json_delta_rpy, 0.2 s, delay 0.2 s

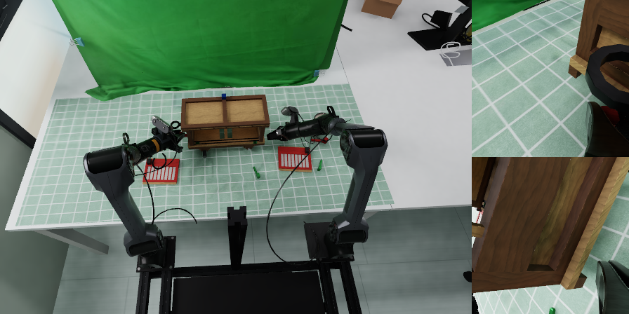R 401 -124 61, 16 79 -59, 40 -60 -69, 0. L 422 230 69, 66 -57 -49, -65 -76 0, 15. Camera -170 45 951, 48 -3 -88, -5 -100 1

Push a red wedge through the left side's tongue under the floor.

{"right": {"position": {"x": 0.0, "y": 0.2, "z": -0.3}}, "left": {"position": {"x": 0.5, "y": 0.9, "z": -2.0}, "rotation": {"roll": 0.5, "pitch": 0.2, "yaw": 0.2}, "grip": 0.31}}
